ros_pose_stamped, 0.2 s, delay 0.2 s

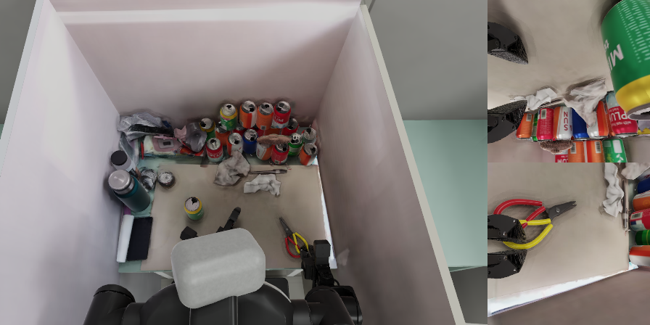R 240 -299 30, 62 0 -78, 0 -100 0, 9. L 368 -38 47, 80 -38 -47, 38 -30 88, 56. Camera 35 -42 1292, 40 -2 -92, -2 -100 1
right_pose: {position: {x: 0.2397, y: -0.2991, z: 0.0297}, orientation: {x: -0.944, y: -0.002, z: -0.331, w: 0.001}}
right_gripper: {position: 0.0088}
left_pose: {position: {x: 0.3678, y: -0.0377, z: 0.0469}, orientation: {x: 0.750, y: 0.417, z: 0.299, w: 0.418}}
left_gripper: {position: 0.0557}

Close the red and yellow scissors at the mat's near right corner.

right_pose: {position: {x: 0.2374, y: -0.2974, z: 0.0145}, orientation: {x: -0.945, y: -0.001, z: -0.326, w: 0.003}}
right_gripper: {position: 0.0015}
left_pose: {position: {x: 0.3678, y: -0.0377, z: 0.0469}, orientation: {x: 0.750, y: 0.417, z: 0.300, w: 0.417}}
left_gripper: {position: 0.0561}
